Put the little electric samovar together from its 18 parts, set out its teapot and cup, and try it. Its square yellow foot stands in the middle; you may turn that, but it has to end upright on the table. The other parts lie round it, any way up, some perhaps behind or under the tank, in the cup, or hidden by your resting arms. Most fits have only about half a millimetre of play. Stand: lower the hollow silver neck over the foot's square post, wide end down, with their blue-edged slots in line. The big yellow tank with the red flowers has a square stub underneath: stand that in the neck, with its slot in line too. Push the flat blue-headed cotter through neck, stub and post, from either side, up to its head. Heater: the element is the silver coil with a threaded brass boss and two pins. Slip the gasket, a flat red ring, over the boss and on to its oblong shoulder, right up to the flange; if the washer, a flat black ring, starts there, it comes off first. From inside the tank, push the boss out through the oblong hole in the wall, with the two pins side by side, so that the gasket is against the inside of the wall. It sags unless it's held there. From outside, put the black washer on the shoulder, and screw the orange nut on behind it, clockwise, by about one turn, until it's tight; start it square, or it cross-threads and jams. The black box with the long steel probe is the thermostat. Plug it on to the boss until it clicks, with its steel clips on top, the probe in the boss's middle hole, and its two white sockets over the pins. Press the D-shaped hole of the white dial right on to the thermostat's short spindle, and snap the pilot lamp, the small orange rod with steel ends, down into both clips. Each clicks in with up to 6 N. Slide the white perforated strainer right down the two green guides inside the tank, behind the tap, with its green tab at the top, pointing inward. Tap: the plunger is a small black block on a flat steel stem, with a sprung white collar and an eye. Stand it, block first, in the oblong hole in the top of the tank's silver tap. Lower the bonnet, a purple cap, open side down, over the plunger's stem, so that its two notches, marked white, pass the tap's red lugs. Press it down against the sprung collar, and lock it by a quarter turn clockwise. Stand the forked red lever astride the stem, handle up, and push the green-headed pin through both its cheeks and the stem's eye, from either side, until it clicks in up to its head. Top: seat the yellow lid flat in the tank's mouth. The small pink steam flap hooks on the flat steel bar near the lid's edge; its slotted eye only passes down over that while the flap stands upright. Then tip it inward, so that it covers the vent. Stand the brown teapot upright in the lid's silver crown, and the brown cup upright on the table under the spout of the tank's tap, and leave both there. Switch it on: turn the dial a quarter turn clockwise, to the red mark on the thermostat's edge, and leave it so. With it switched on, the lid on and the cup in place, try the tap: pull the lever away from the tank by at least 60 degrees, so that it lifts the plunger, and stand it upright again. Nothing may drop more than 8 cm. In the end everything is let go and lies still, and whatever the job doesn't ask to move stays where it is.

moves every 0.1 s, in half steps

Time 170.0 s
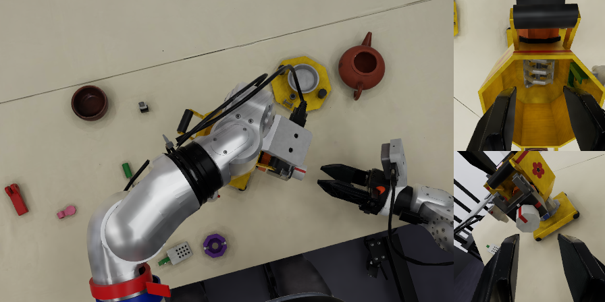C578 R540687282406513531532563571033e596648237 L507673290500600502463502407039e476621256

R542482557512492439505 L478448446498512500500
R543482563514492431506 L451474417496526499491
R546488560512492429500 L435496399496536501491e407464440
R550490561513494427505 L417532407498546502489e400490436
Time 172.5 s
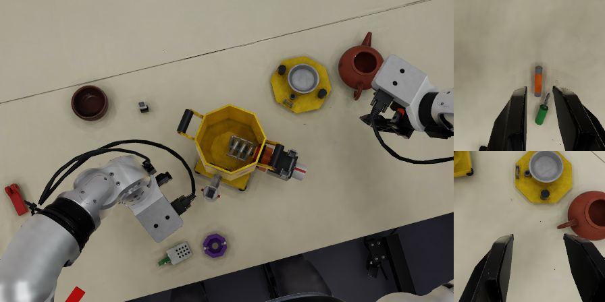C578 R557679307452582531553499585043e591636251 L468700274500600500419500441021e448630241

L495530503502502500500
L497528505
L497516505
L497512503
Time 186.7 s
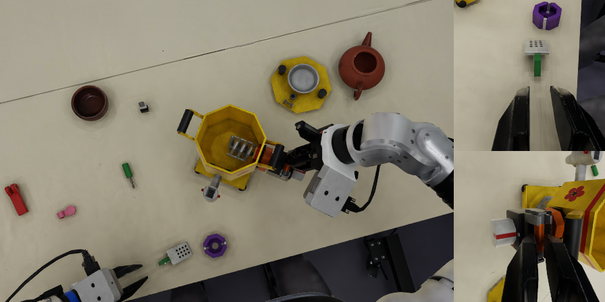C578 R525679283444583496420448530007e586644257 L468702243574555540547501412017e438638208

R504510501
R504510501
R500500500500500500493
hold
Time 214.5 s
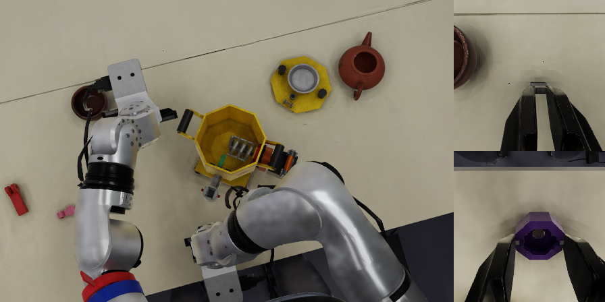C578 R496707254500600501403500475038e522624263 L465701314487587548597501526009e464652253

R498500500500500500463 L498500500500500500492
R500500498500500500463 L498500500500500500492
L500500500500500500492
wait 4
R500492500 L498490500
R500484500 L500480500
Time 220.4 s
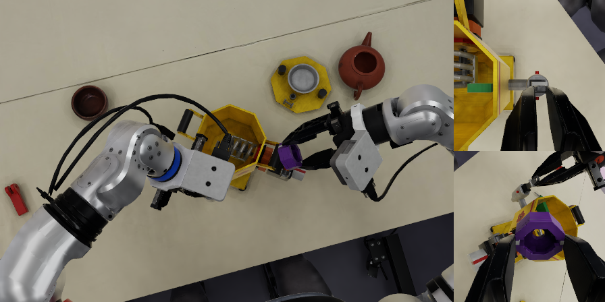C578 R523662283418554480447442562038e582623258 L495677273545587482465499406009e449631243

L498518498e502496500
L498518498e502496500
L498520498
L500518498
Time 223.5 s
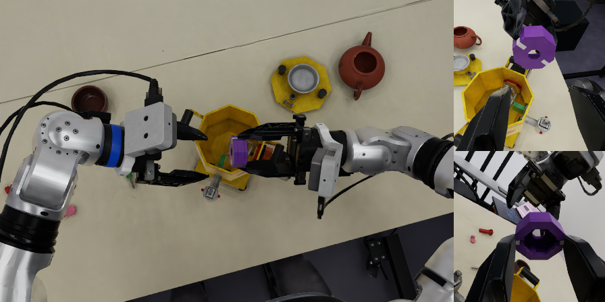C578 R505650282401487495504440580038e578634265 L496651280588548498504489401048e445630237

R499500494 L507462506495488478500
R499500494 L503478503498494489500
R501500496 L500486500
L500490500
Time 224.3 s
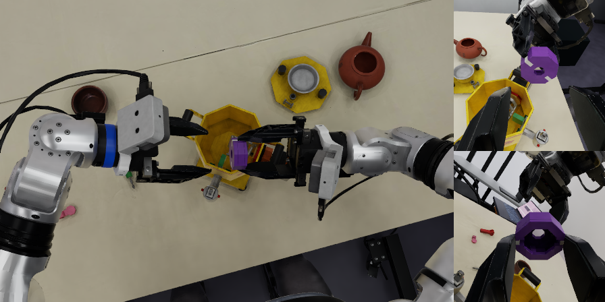C578 R505650282401487494503440580038e578633265 L496647281592540503509485402048e444630236

hold
hold
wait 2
L508504500
L519510498
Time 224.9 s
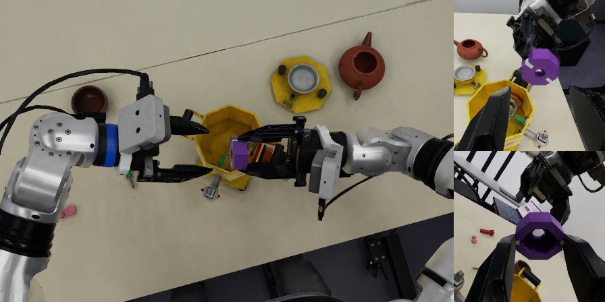C578 R505650282401487494503439580038e578633265 L497647281592540504510486401048e445630236

L529514498
L531516499
L529514498500502500500
L517510498
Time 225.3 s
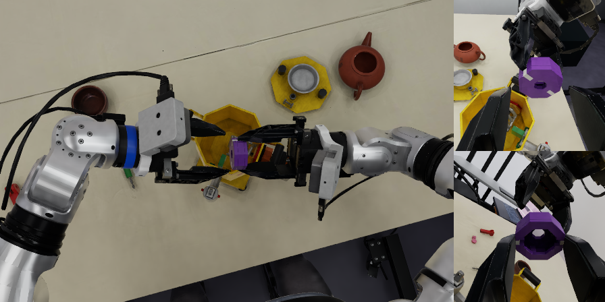C578 R505650281401487494503439580038e578633265 L502649281592540503509487401048e445630237

L513510499
L512510501
L516510502
L515508499
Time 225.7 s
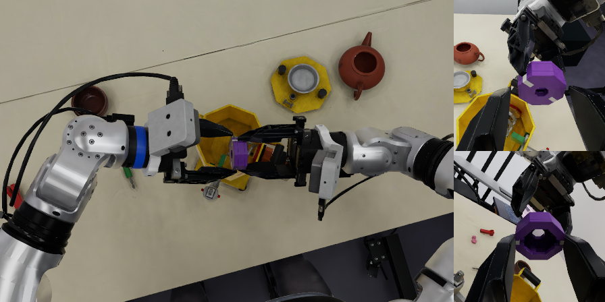C578 R505650281401487494503439580038e578633265 L504650281592540503509487401048e446631238

L515508499
L515510499
L511508498
L504506499
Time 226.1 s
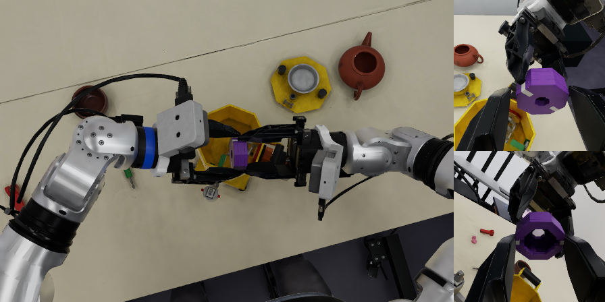C578 R505650281401487494503439580038e578633265 L507650281592540503509488401048e446631239

L500506500
L500506500498500500460
L500506500498500500460
L500504498498500500463
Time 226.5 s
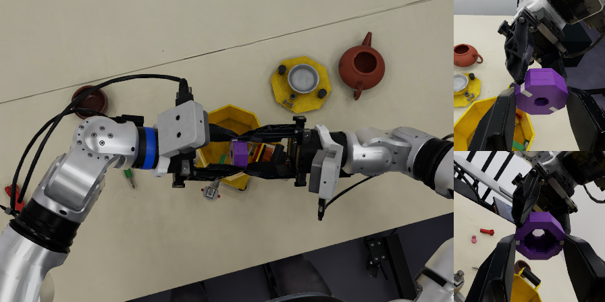C578 R505650282401487494503439580038e578633265 L507650281592540503508487401038e446631239

L500504498498500500463
L500504500498500500463
hold
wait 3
R500498500500500500514
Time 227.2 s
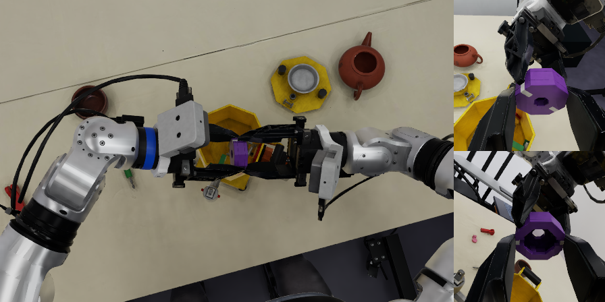C578 R505650282401487494503440580038e578633265 L507651281592540503508487401038e446631239

R498498500500500500510
R498498500500500500508
L500494502
L500494502
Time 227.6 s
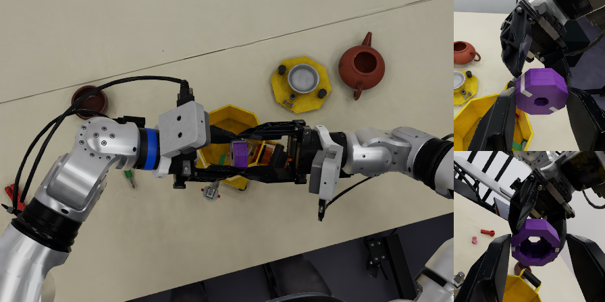C578 R505650281401487493503439579047e578633265 L507652281592540502508485401038e446632239

L500494502
R510502502 L494490501504502501490
R518502502 L488486499505502503490
R538508505498502500500 L481484496513512515490
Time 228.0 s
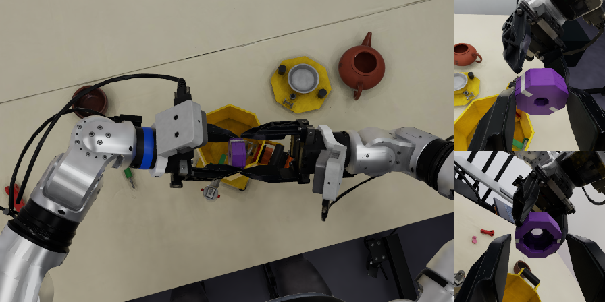C578 R506649281401487493503439579047e579633264 L506650281592540502508487401038e446631239

R552514508495504497500 L477482493518522527490
R563524519485514486500 L479488491526532539490
R569532528475522476500 L480500489530538548490
R574546537461532464500 L480514489534540551490
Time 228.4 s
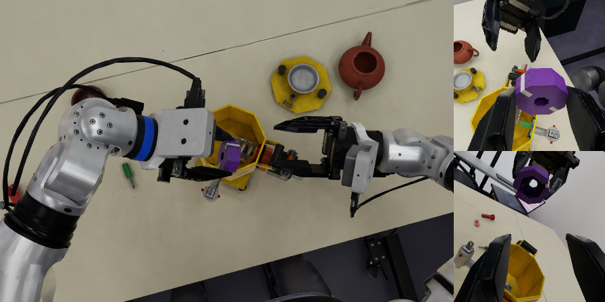C578 R518653285400496504505445583047e585631258 L503646279579560493487505401038e449625241

R575556542452538458500 L479522491535540553490
R576564544447544453500 L479530491535542553490
R576568544445544453500 L482534490535542555490
R577572542443544452500 L482540490535544555490
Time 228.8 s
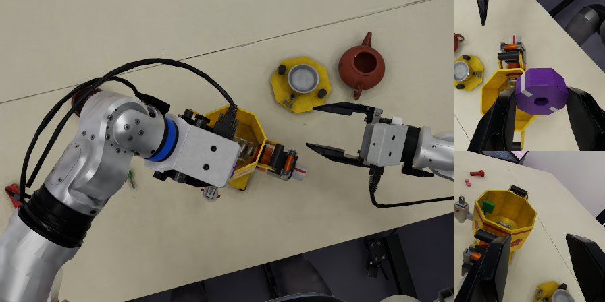C578 R532660294407526527517465592047e590626248 L501650277555583491459517411038e452621242

R579572541441544452500 L482544490535544553490
R581572539443544452500 L480550489535544553490
R583566540445544453500 L481554492535544553490e513474497
R585562542449544453500 L483562492537544554490e515474497
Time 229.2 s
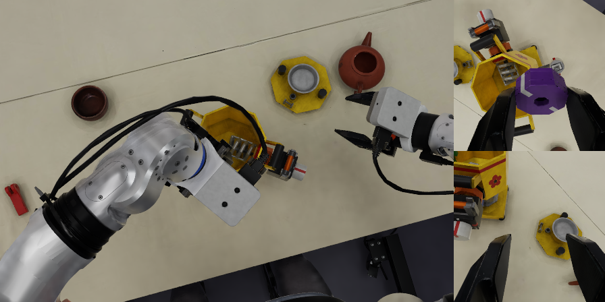C578 R546671301428560536536488593047e591624245 L499657275525597501431519430038e454618243

R583556541451544454500 L479572491535542553490
R569542532461536464500 L479582491533540553490
R554528525471528473500e485504529 L481582496534540551490
R531514515487516487500e495510513 L484570498528532539490
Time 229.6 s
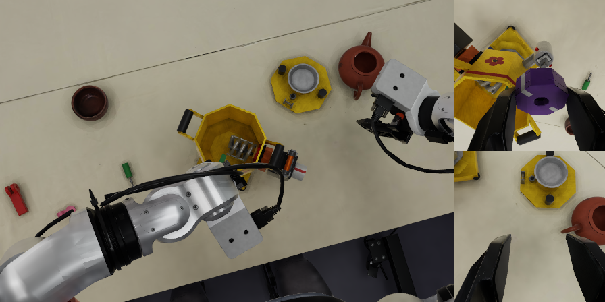C578 R557679305449581531552501585047e588623251 L496670273498599517412506454038e457616244

R514500511497508493500 L485556501522522530490
R501488513 L489532504513510515490
R503496505 L493516505506502508490
R503498505 L493506505
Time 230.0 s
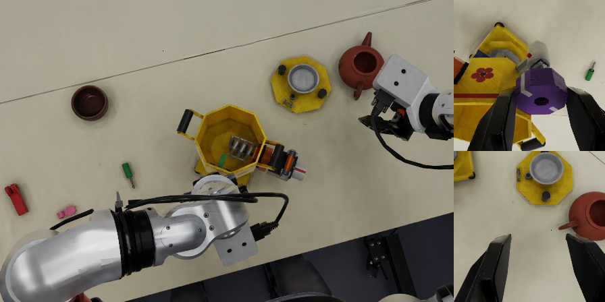C578 R557679306450581531554501584047e588624251 L496675273491597524408501461038e459616246

R503500505 L493506503
R503500503 L495506503
L495504503
L496504501
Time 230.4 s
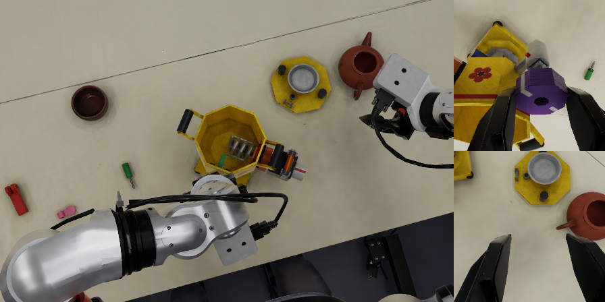C578 R557678307451581532554499584047e588623251 L495675273490596525408501460038e459617246

hold
hold
hold
hold
L502506500502502502490
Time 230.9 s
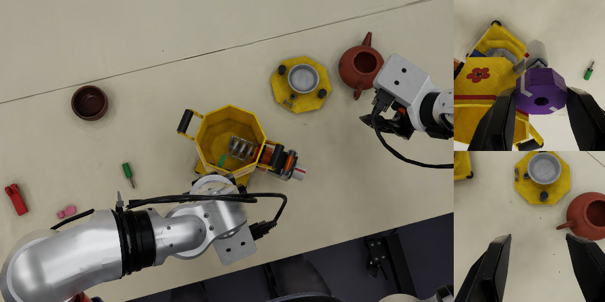C578 R557678307451581532554499584047e588623251 L495676273490596525408501460038e459617246

L504510501
L504512501501502504490
L502514500
L500516500
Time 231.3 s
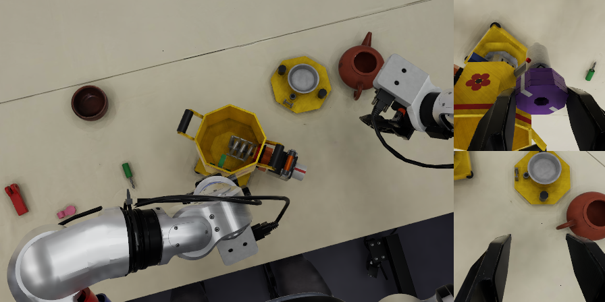C578 R557678307451581532554499584047e588624251 L495678273488596525408499461038e461618248

L500512500
L500506500
hold
hold
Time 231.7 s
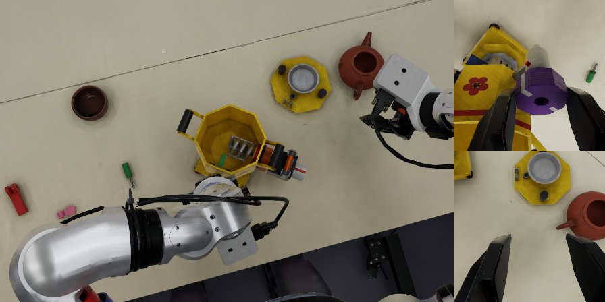C578 R557678307451581532554499584047e588624251 L495679273488596525408499461038e461618248

hold
L502504498
L502508498
L500510500
L500508500
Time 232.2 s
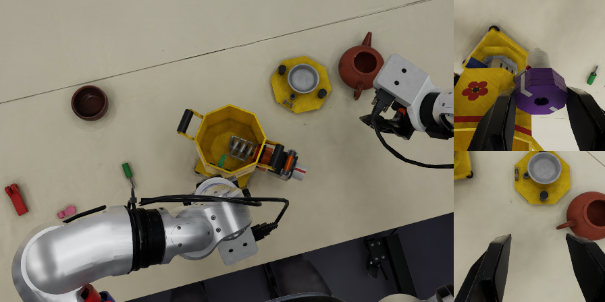C578 R557678307451581532554499584047e588624251 L495680273488596525408499461038e461619249

L500510500
L500512500
L500512500
L500512500
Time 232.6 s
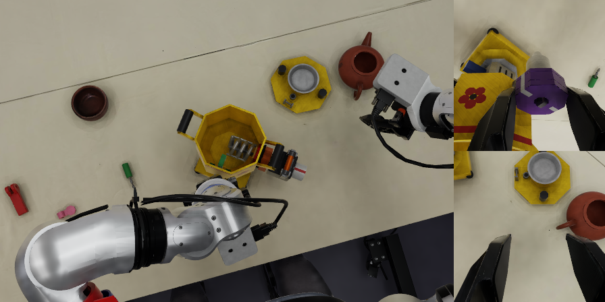C578 R557678307451581532554499584047e588624251 L495682273488596525408499461038e461620249

L500512500
L500512500
L502512500
L500512500
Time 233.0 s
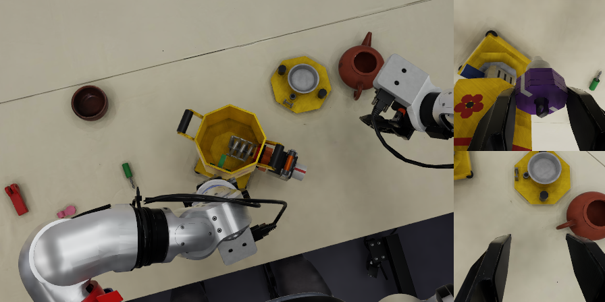C578 R557678307451581532554499584047e588624251 L495684273488596525408499461038e462621250

L502508500
L502504500
L500500500
L500500500500500500490
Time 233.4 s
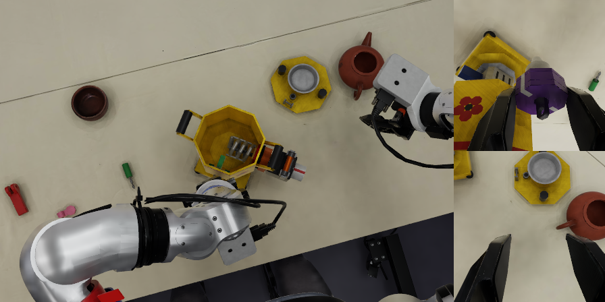C578 R557678307451581532554499584047e588624251 L495685273487596525408498460038e462621250

hold
hold
hold
L500500500500516500490
L500500500500532500490
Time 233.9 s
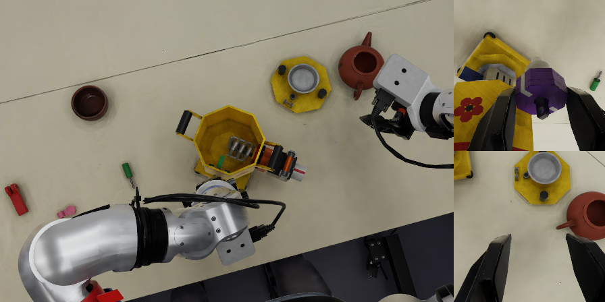C578 R557678307451581532554499584047e588624251 L495685273489596526406498465038e461621250

L502500500500546500490
L502502500500548502490
L500504500500548502490
L502502500500548502490
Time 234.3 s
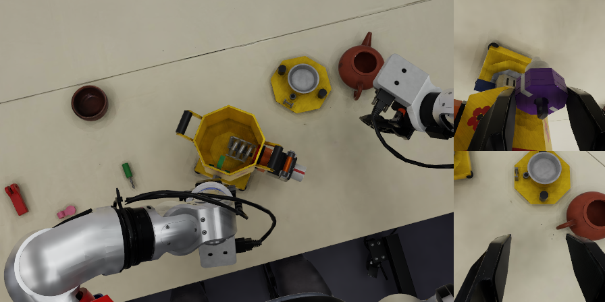C578 R557678307451581532554499584047e588624251 L495685273496596528400498492038e458620248

L500502500500548500490
L500500500500546498490
L500500500500546498490
L500498500500546500490
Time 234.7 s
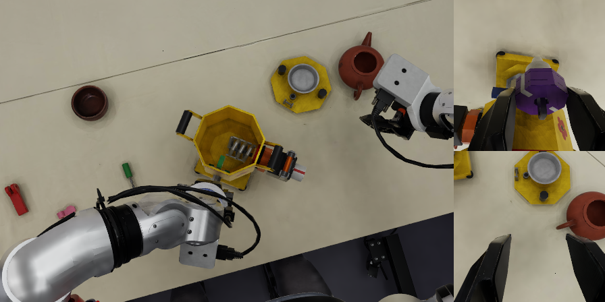C578 R557678307451581532554499584047e588624251 L495685273505596528402499520038e456620246

L500498500500548502490
L500500500500546502490e491510496
L500500502500546502490e490512498
L500500502500546500490
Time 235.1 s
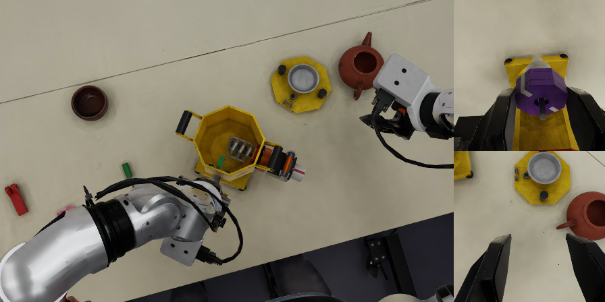C578 R557678307451581532554499584047e588624251 L495685273511596526410498544038e455620245

L500498502500548500490
L500498502500546500490
L500498502502546500490
L500500502502544500490
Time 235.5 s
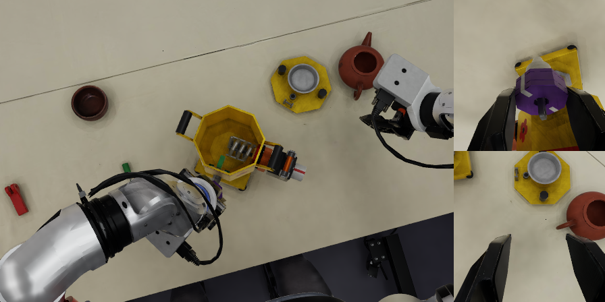C578 R557678307451581532554499584047e588624251 L495685273518596522427498568038e454621245

L500500502502546500490
L501500504500546500490
L501500504500546500490
L501498504502544500490
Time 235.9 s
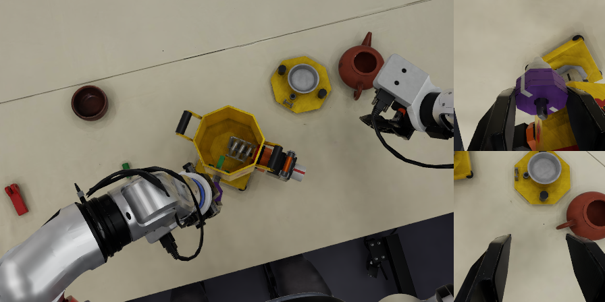C578 R557678307451581532554499584047e588624251 L495685273524596514451499587038e454622245

L501498504502530500490
L502500502502514500490
hold
hold
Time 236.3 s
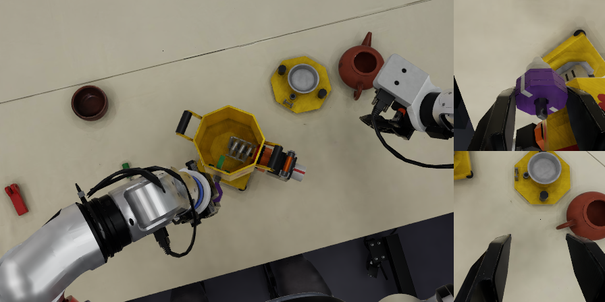C578 R557678307451581532554499584047e588624251 L495685273525596512460499592038e454622245

L500500500
hold
hold
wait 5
L500500500498500500514
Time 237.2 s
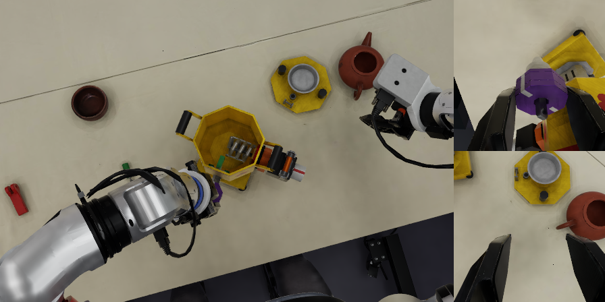C578 R557678307451581532554499584047e588624251 L495685273525596512460499592038e454622245

L500500500498500500508
L500500500500500500506
hold
hold
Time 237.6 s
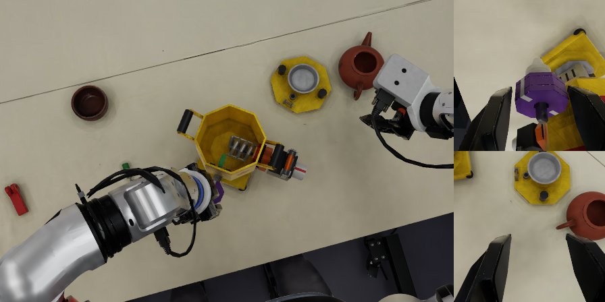C578 R557678307451581532554499584047e588624251 L496685273525596512460499592046e454622245

hold
L497490497
L495482497
L489466495498496500500
L485454494498492500500
